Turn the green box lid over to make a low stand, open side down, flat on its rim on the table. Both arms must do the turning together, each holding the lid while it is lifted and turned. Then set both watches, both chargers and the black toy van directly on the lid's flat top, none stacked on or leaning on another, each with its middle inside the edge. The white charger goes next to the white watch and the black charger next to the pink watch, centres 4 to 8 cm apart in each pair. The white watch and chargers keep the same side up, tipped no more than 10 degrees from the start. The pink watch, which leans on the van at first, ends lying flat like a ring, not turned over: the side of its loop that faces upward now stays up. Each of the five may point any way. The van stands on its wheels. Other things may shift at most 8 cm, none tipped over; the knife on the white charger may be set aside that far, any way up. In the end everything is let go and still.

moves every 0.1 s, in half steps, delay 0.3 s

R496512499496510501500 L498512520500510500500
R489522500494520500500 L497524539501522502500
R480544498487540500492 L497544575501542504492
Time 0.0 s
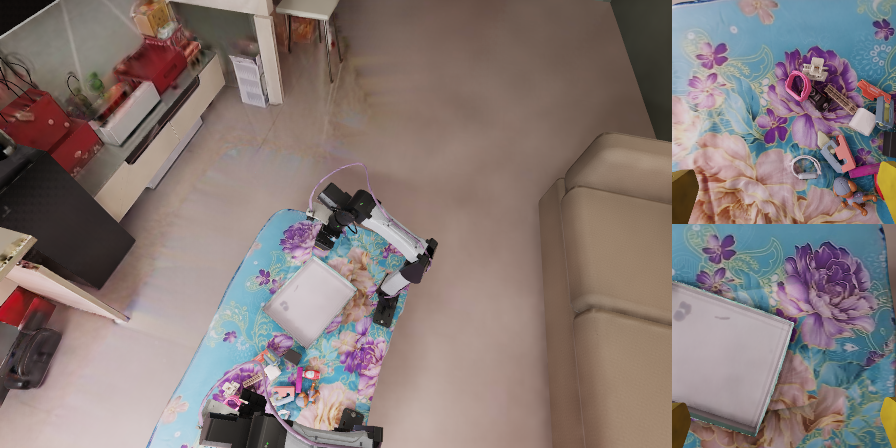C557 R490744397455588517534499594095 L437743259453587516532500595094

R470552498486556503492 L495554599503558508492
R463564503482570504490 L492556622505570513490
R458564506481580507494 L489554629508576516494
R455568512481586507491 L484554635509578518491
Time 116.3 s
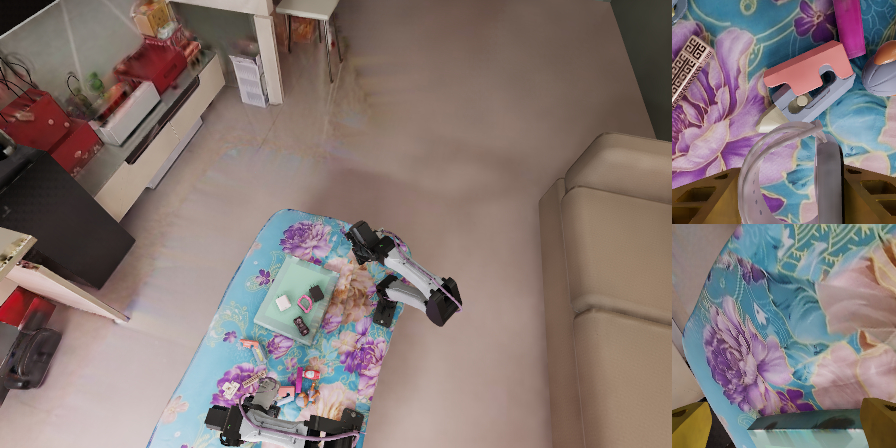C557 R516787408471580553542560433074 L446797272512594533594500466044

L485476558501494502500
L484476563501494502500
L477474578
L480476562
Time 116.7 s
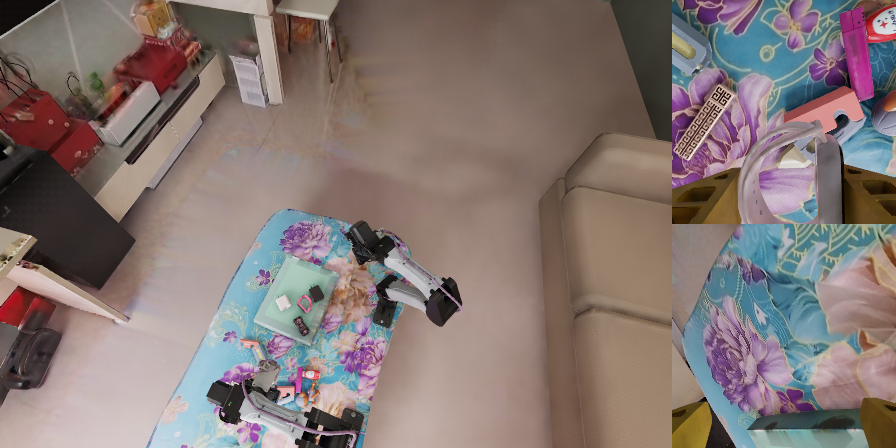C557 R516787408471580553542560433074 L445794284514594532593498464044

L480480562501496504500
L477480567501496504500
L473478584502496506500
L478482565
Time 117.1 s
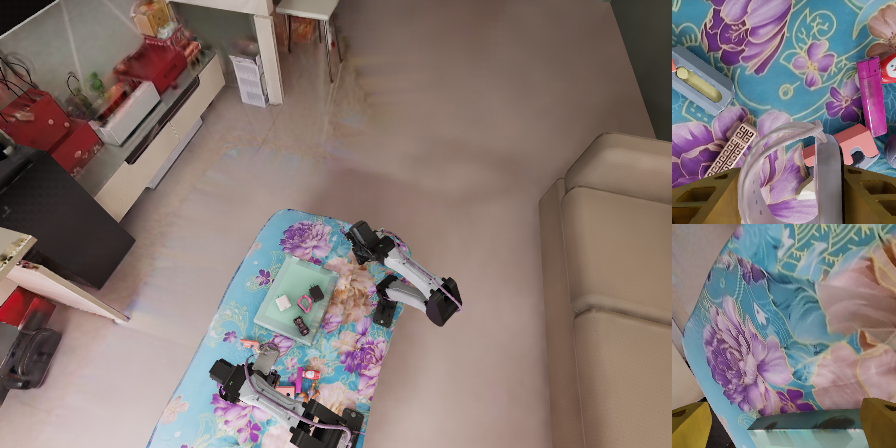C557 R516787408471580553542560433074 L444793294515594531593498463044

L478484563501496504500
L475484566502496506500
L470484583502496506500
L480486564502498506500
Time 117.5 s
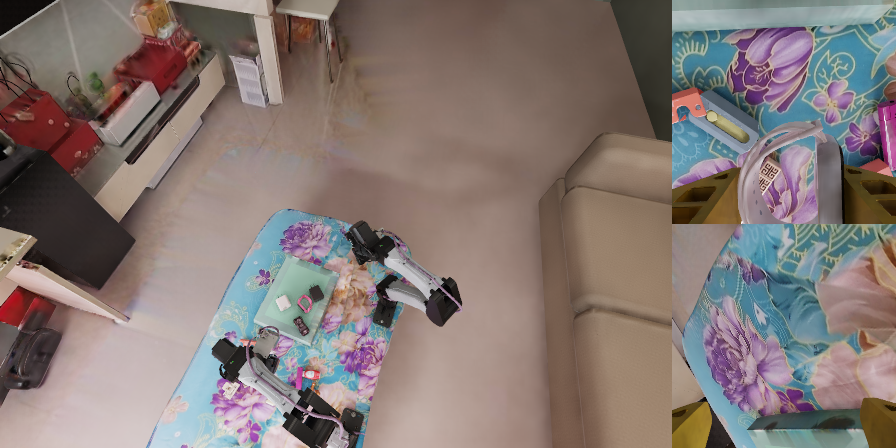C557 R516787408471580553542560433074 L443792306516594531592497462044

L480486564
L477486567
L470488583502498506500
L478490563
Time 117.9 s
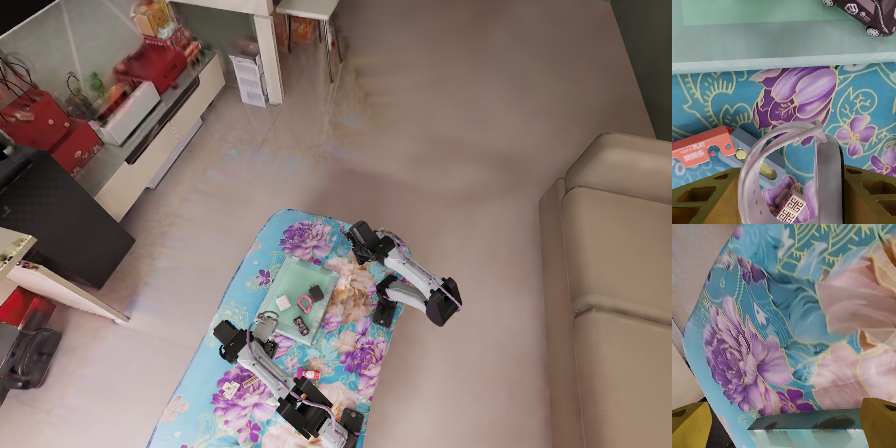C557 R516787408471580553542560433074 L441792317516594531592497461044

L481494560
L482492562
L474488581500498506500
L480492562500500506500
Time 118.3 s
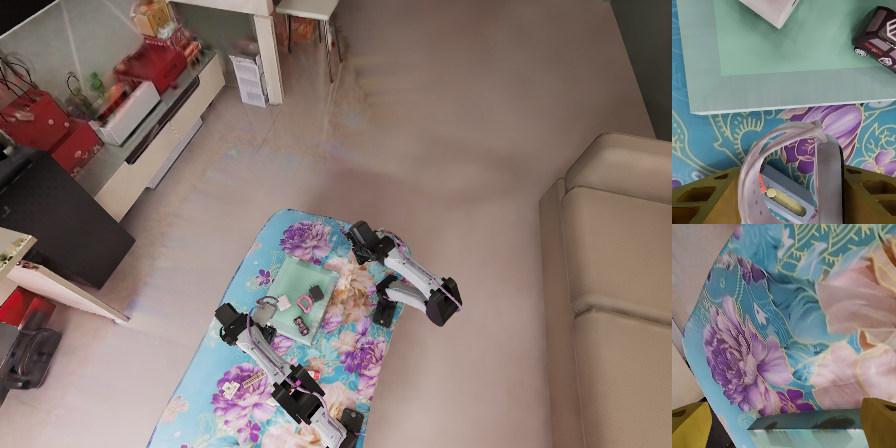C557 R516787408471580553542560433074 L439792330517593532592497460044

L484506557
L482516551
L477520561498498505500
L479516543498498505500
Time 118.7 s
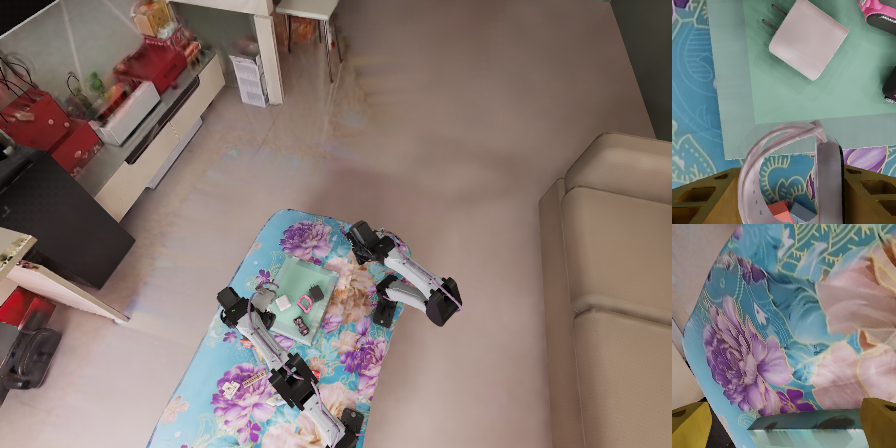C557 R516787408471580553542560433074 L438792342517593533591498459044

L488522519498498505500
L489524500498498505500
L487526498498496507500
L481524500501496510500
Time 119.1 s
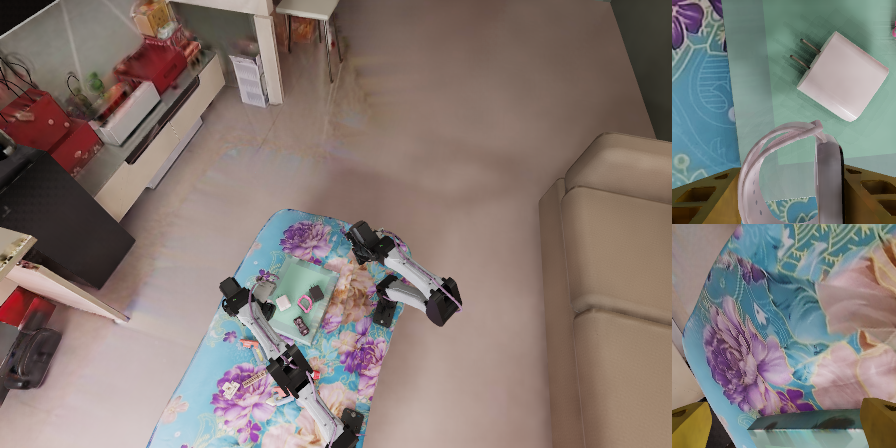C557 R516787408471580553542560433074 L437797350518593532591497458044

L479512505504498511500
L477504508507498513500
L476496511507498513500
L479496507507498513500
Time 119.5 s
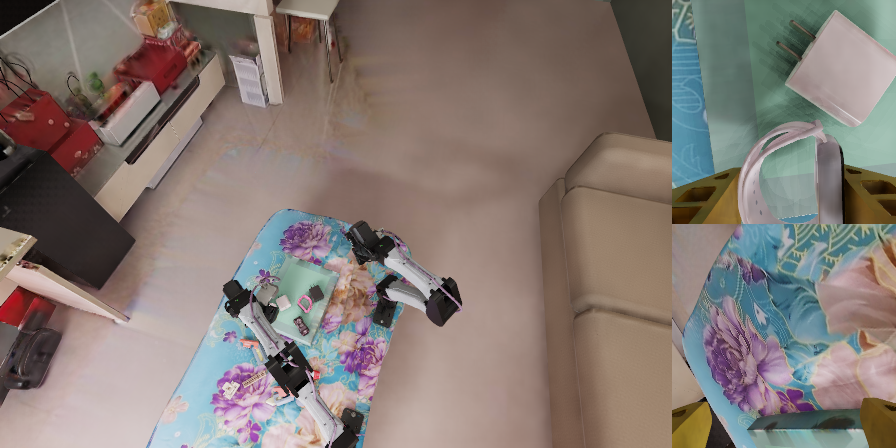C557 R516787408471580553542560433074 L438804349520594528591493459044

L479494507507498513500
L480496505504498511500
L480490505504498511500
L482492504504498511500
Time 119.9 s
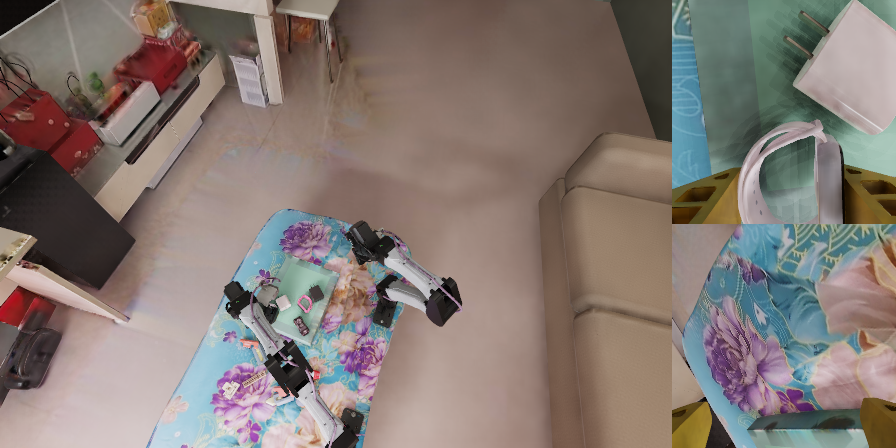C557 R516787408471580553542560433074 L437807349519594529591494459044

L482492504504498511500
L482492502504498511500
L482492502503498509500
L482492504503498509500
L482492504503498509500
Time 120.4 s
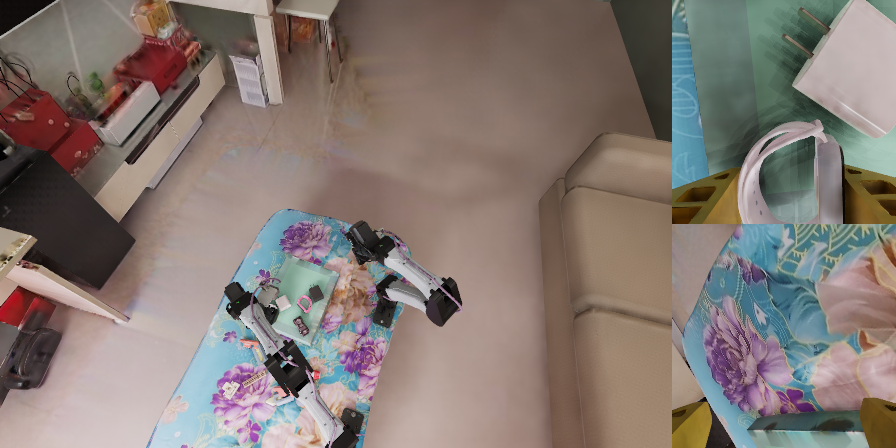C557 R516787408471580553542560433074 L437808349519594530591494459044

L482492502503498509500
L482492504503498509500
L482492504503498509500
L482492504503498509500
L482492502503498509500
L482492502503498509500
L482492504503498509500
L482492504503498509518
L482492504503498509518
L482490502503498509512
L485488501503498508500
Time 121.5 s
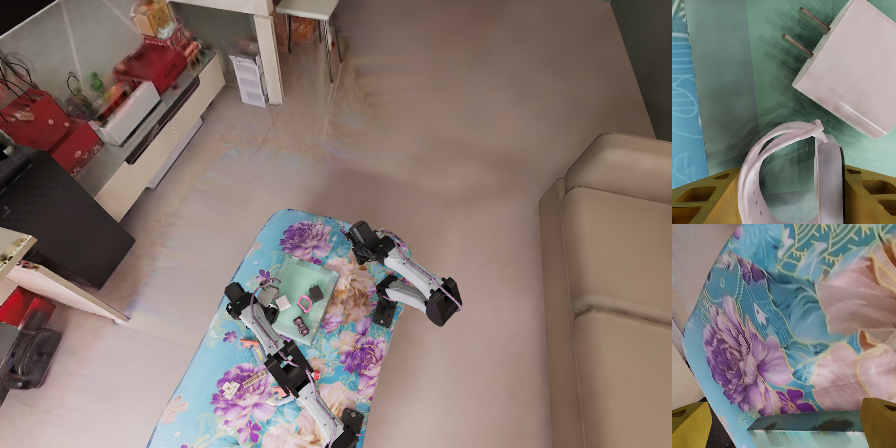C557 R516787408471580553542560433074 L437808349519594530591495459047

L487488500501498508500
L487486498500498506500
L486476496500498506500
L485464493502498506500
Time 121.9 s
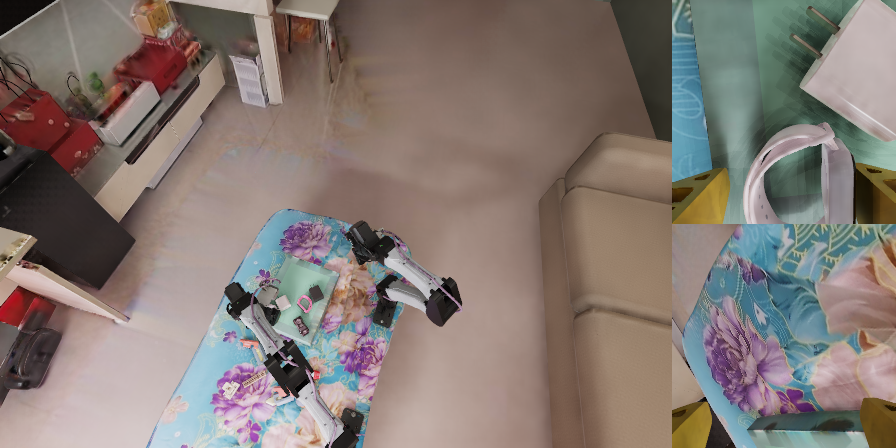C557 R516787408471580553542560433074 L437808350518594530591496459061

L478432485503494508500
L475402477503488508500
L476372457503478509500
L477352434503468509500
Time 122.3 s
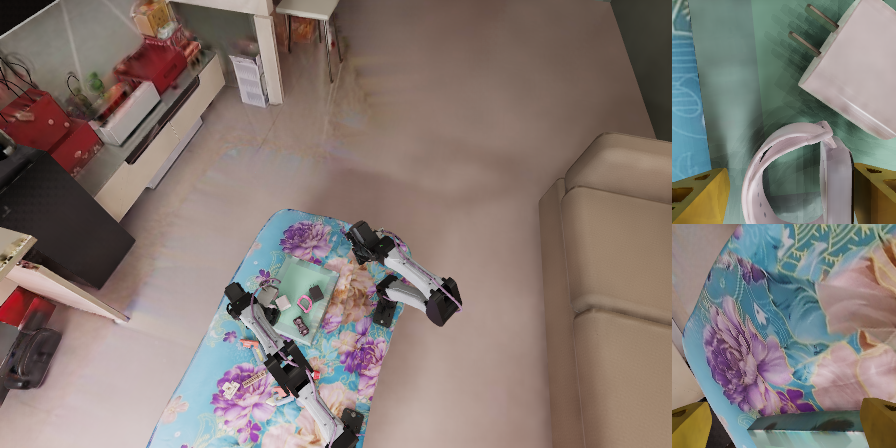C557 R516787408471580553542560433074 L437808349518594530591495459061

L497362397503462509500
L520386370503460508500
L540424354500460506500
L537446364503460509500
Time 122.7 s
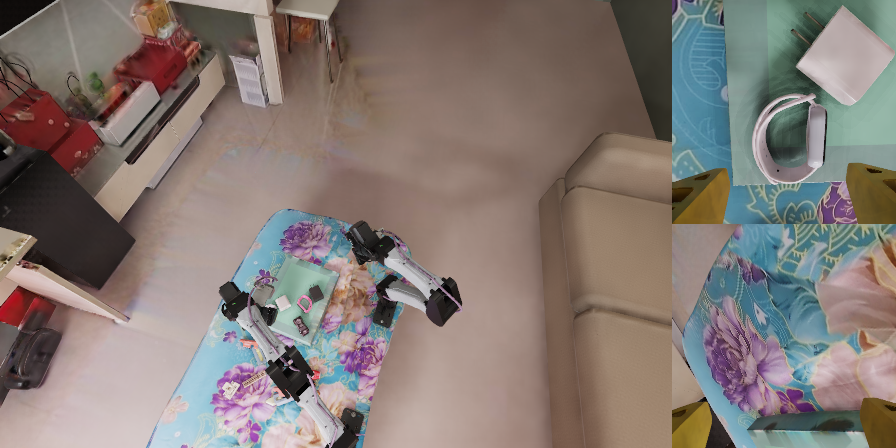C557 R516787408471580553542560433074 L435795344515594532594496467061

L531460372505460513500
L528464375505460515500
L520464389505464515500
L516464401505468515500
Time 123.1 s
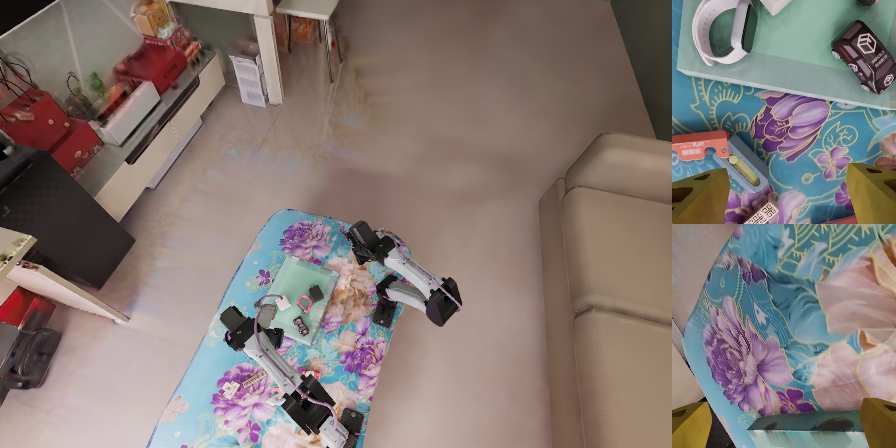C557 R516787408471580553542560433074 L445785320511594531599493486061

L507472430505476513500
L502480451502482512500
L495484474501488510500
L490488484501492508500
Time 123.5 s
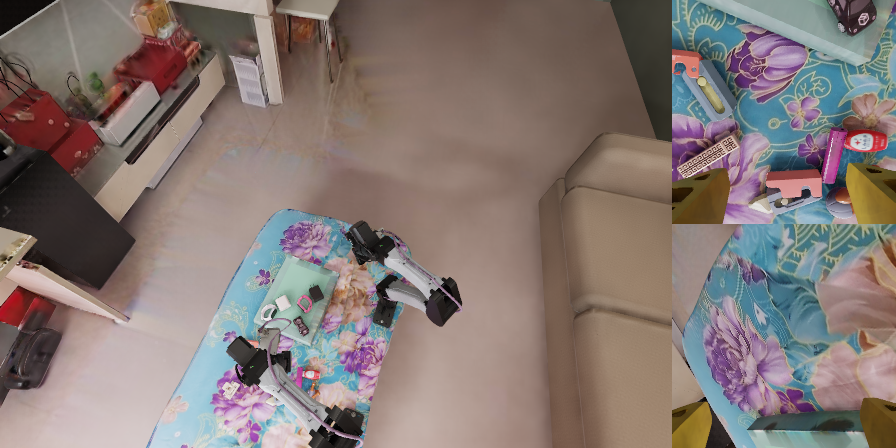C557 R516787408471580553542560433074 L452782302503594533600495504061

L488486489501494508500
L487486492501496508500
L487486492501496508500
L487486492501496510500
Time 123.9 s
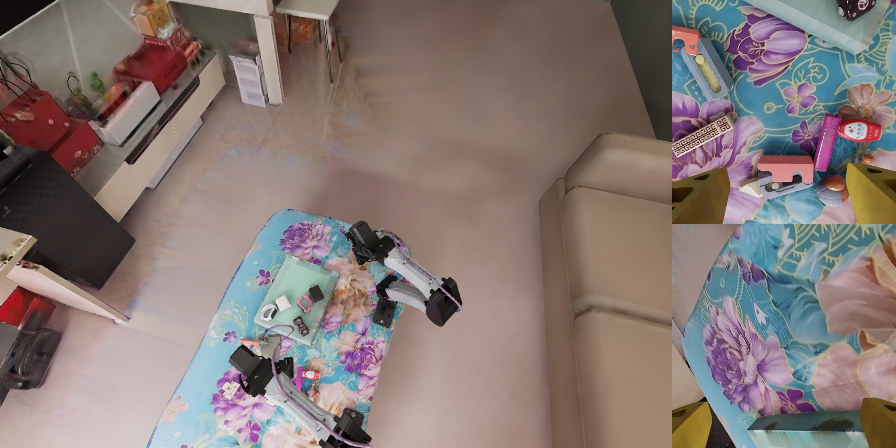C557 R516787408471580553542560433074 L453781298501594534600496508061

L487486492501496510500
L487486492501496508500
L487486492501496508500
L487486492501496510500
L487486492501496510500
L488486491501496508500
L488486491501496508500
L487486492501496510500
L488486491501496508500
L488486491501496508500
L488486491501496508500
L487486492501496510500
L488486491501496510500
L489486493501496508500
L490488495503498508500
L490488495503498508500
L492488494503498508500
L492488496503498508500
